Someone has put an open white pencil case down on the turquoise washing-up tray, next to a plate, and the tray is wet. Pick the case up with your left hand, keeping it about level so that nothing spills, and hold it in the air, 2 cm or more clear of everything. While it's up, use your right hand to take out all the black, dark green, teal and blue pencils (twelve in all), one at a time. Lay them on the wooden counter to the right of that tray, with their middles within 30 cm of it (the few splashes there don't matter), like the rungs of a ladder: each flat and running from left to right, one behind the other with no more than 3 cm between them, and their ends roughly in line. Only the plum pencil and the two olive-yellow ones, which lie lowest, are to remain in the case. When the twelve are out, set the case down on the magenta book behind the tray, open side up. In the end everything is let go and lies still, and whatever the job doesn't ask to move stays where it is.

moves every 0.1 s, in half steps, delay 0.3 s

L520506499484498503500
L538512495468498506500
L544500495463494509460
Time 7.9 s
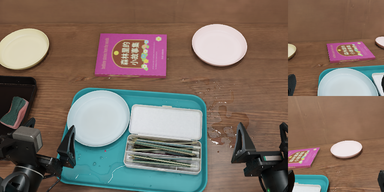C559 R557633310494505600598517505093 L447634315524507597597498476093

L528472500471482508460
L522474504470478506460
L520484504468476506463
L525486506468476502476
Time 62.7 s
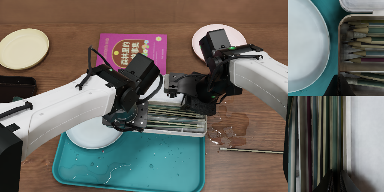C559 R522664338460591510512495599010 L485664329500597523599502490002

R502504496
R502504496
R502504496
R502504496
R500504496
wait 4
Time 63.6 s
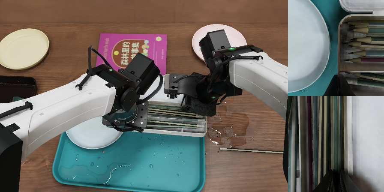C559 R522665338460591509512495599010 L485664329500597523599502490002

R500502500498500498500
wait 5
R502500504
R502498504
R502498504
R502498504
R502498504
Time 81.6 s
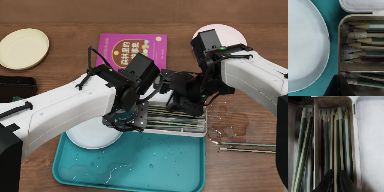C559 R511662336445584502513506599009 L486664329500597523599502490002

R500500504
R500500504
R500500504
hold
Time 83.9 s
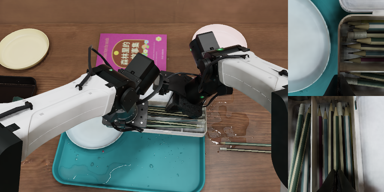C559 R511664337445584501513508599004 L485664329500597524599502490002

R500496500
R500490500502500500500
R500486502504500500500
R500486502
R500486502
R502486502
R502486502
R500486502
R500486502
R500488502
R500490500
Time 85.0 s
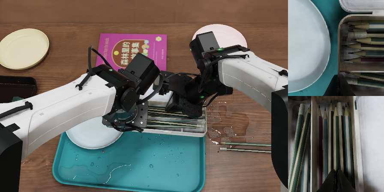C559 R511664337445584501513508599004 L485664329500597524599502490002

R498492500
R498496498
hold
hold
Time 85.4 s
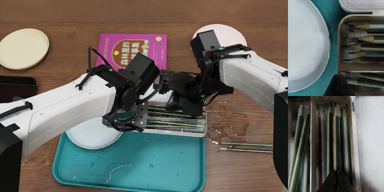C559 R511663337446584502513506599004 L485664329500597523599502490002

hold
R498490498502500502500
R498482500504500504500
R504464498508500503500
R508454497510500505500
R531454486506498502500
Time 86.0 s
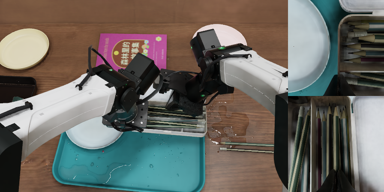C559 R511662337445584503513505599004 L485664329500597523599502490002

R546466476
R555476478498496498500
R535488487
R521494482
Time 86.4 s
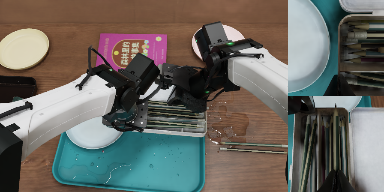C559 R513654336445583507513500599004 L485664329500597523599502490002

R516494479500496502500
R518494473
R518504469494498500500
R516516467490498501500
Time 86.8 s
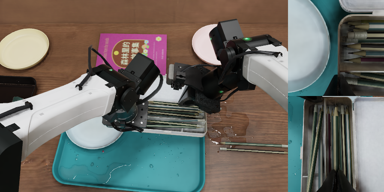C559 R519651334446584507512500599004 L485664329500597523599502490002

R514520467490498501500
R514518469490498501500
R514516467492498501500
R512516469492498501500
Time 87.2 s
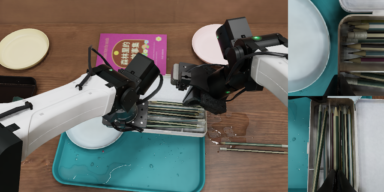C559 R521648331446584508511498599004 L485664329500597523599502490002

R510518473492500501500
R506518479492500501500
R507520483490500501500
R507522483490500501500
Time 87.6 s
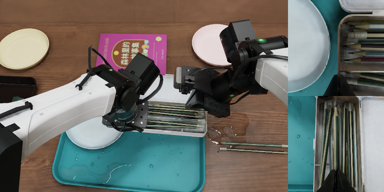C559 R522647329446584507510498599004 L485664329500597523599502490002

R507520485492500501500
R505520488492500501500
R503518488492500501500
R501514492
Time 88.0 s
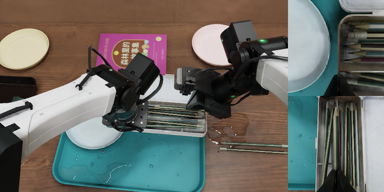C559 R523647328446584506510499599004 L485664329500597523599502490002

R500510494
R500508496
R500508498
R500508498
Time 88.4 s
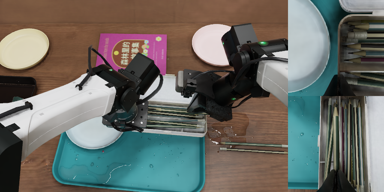C559 R523648327446584505510501599004 L485664329500597523599502490002

R500506500
R500504500
hold
hold
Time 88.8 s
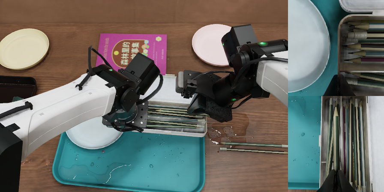C559 R523649327446584504510502599004 L485664329500597523599502490002

hold
R530502498
R560502496
R574502497
R576500496506496498500
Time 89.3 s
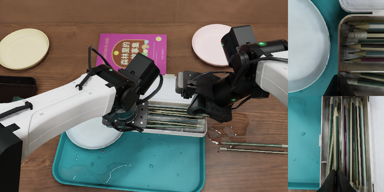C559 R524649326446584503511503599004 L485664329500597523599502490002

R576500494506492498500
R574500497508492497500
R576500502510492497500
R579498504510490495500
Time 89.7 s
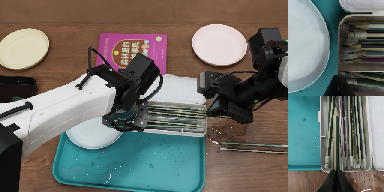C559 R536650325447584503514506599004 L485664329500597523599502490002

R579498508510490495500
R581504514514490493500
R585512514513490491500
R581516510511492491500
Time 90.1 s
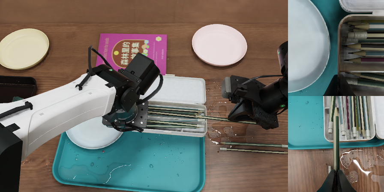C559 R549652322446584501514508599004 L485664329500597523599502490002

R567536511509492491500
R553554510509490489500
R543562511509492489500
R530574500503494490500
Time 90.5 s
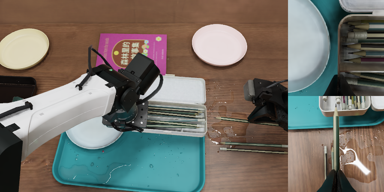C559 R561655322445584502514506599004 L485664329500597523599502490002

R520578495499494492500
R512574495499496492500
R510556495500496494500
R510544495500498494500
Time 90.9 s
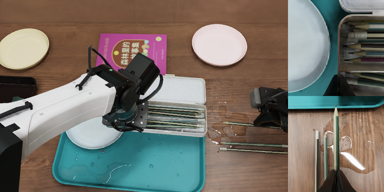C559 R567663324447585505512502599004 L485664329500597523599502490002

R510538499500498494500
R508536499500498494500
R508532499500498494500
R508528497500498494500
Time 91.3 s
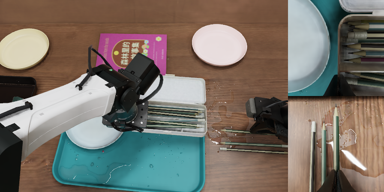C559 R568674323447585504510502599004 L485664329500597523599502490002

R508522499500498494500
R508522499500498494500
R508522501500500494500
R508524499500500494500
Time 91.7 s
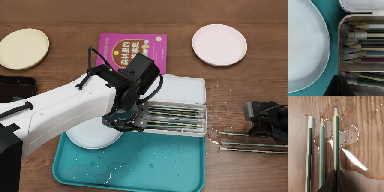C559 R568678323447585504510502599004 L485664329500597523599502490002

R508522497500500494500
R508516497500500494500
R508510499500500494500
R508508501500500494500
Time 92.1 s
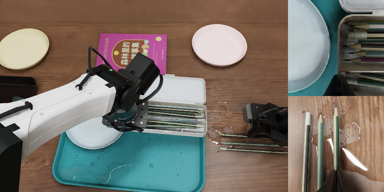C559 R568681323448585504510502599004 L485664329500597523599502490002

R508508501500500494500
R506506500
R504504500
R502502498
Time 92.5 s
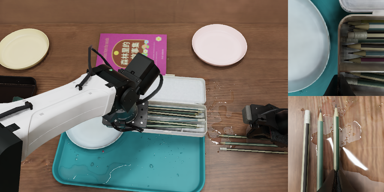C559 R568682323448585504510502599004 L485664329500597523599502490002

R502502500
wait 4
R502502500498500498514
R502502500500500498514
R498500500500500500507
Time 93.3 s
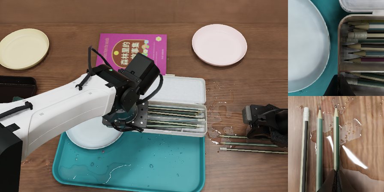C559 R568682323449586504510501599004 L485664329500597523599502490002

R496496502
R494496502
R494496502
R499482510506500502500
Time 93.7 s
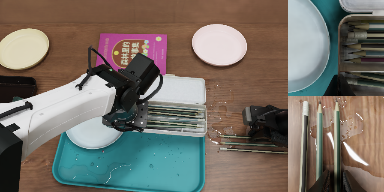C559 R569683323451587503510502600017 L485664329500597523599502490002

R501470514512500499500
R506444526522500494500
R509420533529500492500
R500384530524500494509
R490366521512500499509
R458366527506502504505
R431374539510502501500
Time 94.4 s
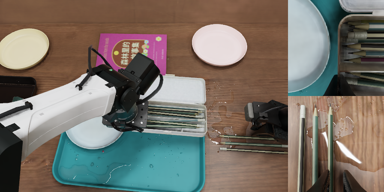C559 R570679325453588508510496599017 L485664329500597523599502490002

R408404535508502503500
R410428529504506506500
R414442524502508506500
R441452520504508504500
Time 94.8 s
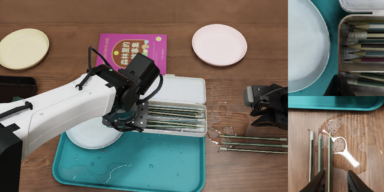C559 R563660327453588508509496600026 L485664329500597523599502490002

R440454525506508504495
R432456527506508506495
R414456528506506506495
R438458525506506506495
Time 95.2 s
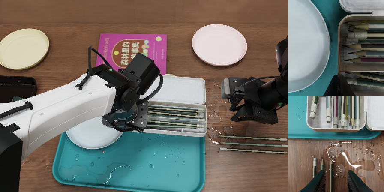C559 R550656328452588505510500600025 L485664329500597523599502490002

R436460525506506506495
R428464527508506505495
R410466529506504506495
R436468523504504506500
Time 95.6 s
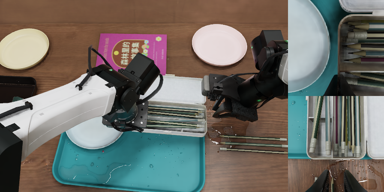C559 R540656329452588503511502599017 L485664329500597523599502490002

R440480525504506506500
R438494525506506504500
R431502519
R441506510
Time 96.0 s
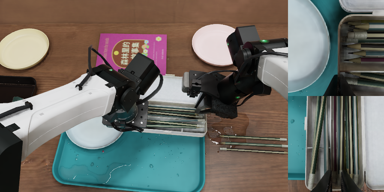C559 R529654330451587504511502599012 L485664329500597523599502490002

R464506507
R476510506
R481512507
R480516505
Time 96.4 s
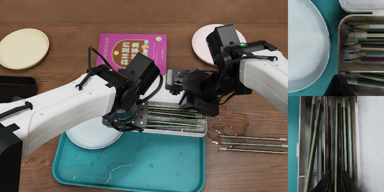C559 R519655333449586507512499599012 L485664329500597523599502490002

R482518499
R484518497
R486518497
R488518499
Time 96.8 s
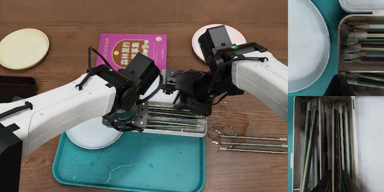C559 R515657335449586508514499599012 L485664329500597523599502490002

R490520497
R492514497
R494508496
R496504498
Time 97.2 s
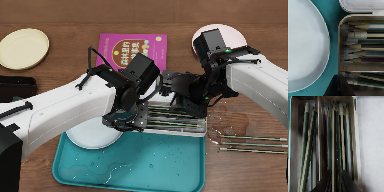C559 R514659335449586508514499599012 L485664329500597523599502490002

R496504498
R496504498
R496504498
R498504498
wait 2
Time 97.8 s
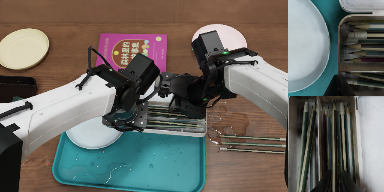C559 R513660335450586508514499599012 L485664329500597523599502490002

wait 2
R500506500498500500500
R500512500496500500500
R500510498
R500510500
R500510502498500500500
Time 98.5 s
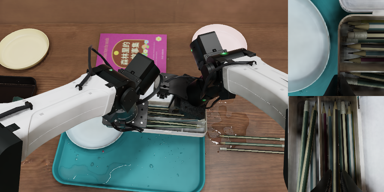C559 R513661335450586507514500599012 L485664329500597523599502490002

R500512500
R500512500496500500500
R498510500
R498506502
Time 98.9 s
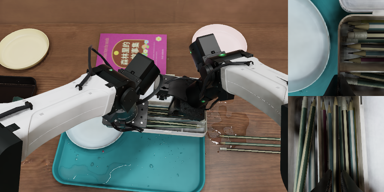C559 R513664335451587506514501599012 L485664329500597523599502490002

hold
hold
hold
hold
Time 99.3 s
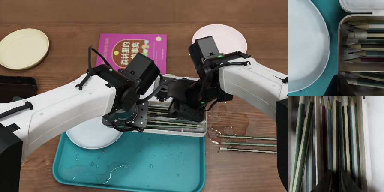C559 R513666335451587505514502599012 L485664329500597523599502490002

R500498500498500500495
R500498500498500500495
R500498500500500500495
R500498500500500500495
hold
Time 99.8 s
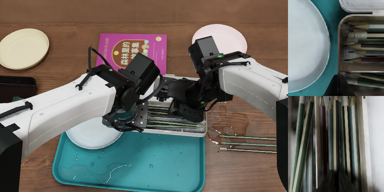C559 R513666335451587505514502599007 L485664329500597523599502490002

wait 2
R500492500500500502508
R500486502
R498474502506500502500
R498464504508500503500
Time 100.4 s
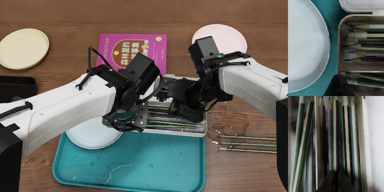C559 R513666335451587505514502599006 L485664329500597523599502490002

R504442504514500505500
R508422503519500507500
R530416500516498505500
R546428493508496503500
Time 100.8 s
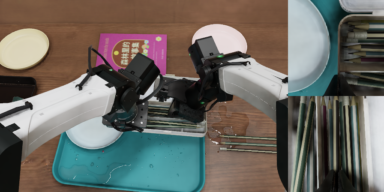C559 R513665334451587504514503599006 L485664329500597523599502490002

R554440498506496502500
R535448511512494503500
R525448506514494505500
R520450501514494505500
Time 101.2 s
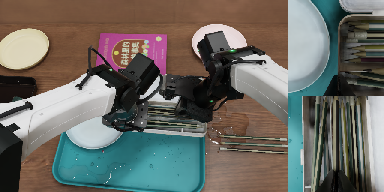C559 R518659331451587503514505599006 L485664329500597523599502490002

R522450496512494505500
R520454499512496505500
R518460499512496505500
R516462501512496503500
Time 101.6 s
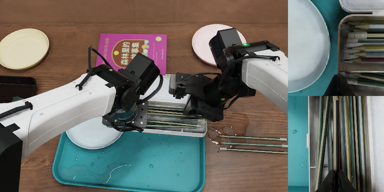C559 R522656329452588501513506599006 L485664329500597523599502490002

R516464497510496503500
R516464497508496503500
R516466499510498503500
R510466505512498503500
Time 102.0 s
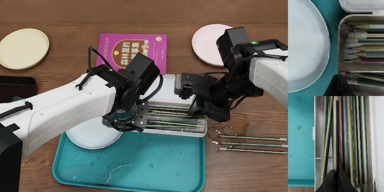C559 R525654327452588500512506599006 L485664329500597523599502490002

R505466508512498505500
R504468506512498505500
R505470508512498503500
R505470508512498503500
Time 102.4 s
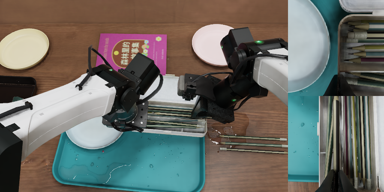C559 R526653326452588499511507599006 L485664329500597523599502490002

R502476506508500503500
R500484504
R500492504
R498494504
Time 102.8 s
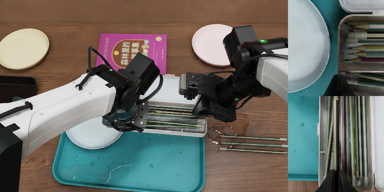C559 R527652326451587501511505599006 L485664329500597523599502489002

R500496502
hold
hold
hold
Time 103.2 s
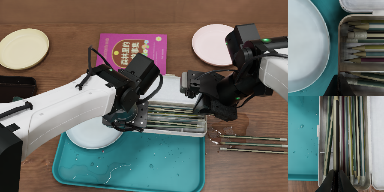C559 R527650327450587503511503599006 L485664329500597523599502490002

hold
R530502500
R560502498
R576502498502498498500
R578502500506494498500
R576504502506492498500
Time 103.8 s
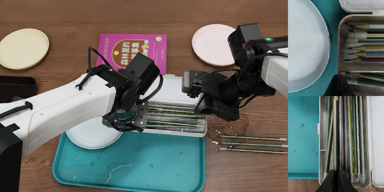C559 R530650326450587502512504599006 L485664329500597523599502490002

R576506502506492498500
R579512504504490498500
R581522504500490496500
R579528506498490496500
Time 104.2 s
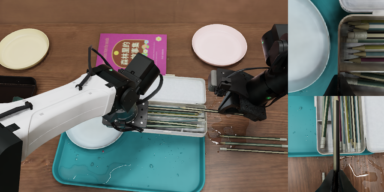C559 R544648326451587505514503599006 L485664329500597523599502490002

R579538504498490496500
R581546504498490496500
R576552500496492494500
R562570499496492494500
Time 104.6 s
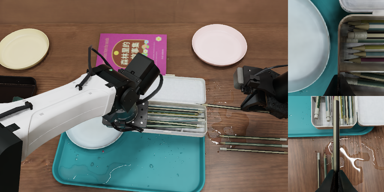C559 R557648327451587506514501599006 L485664329500597523599502490002

R546586499496492494500
R538594497494492494500
R521608484490494497500
R510614477486494499500
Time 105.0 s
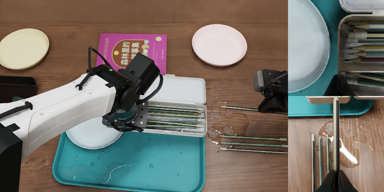C559 R567652328451587506513500599006 L485664329500597523599502490002

R502608474486496499500
R500590474486496499500
R498578472486498499500
R498572474486498499500
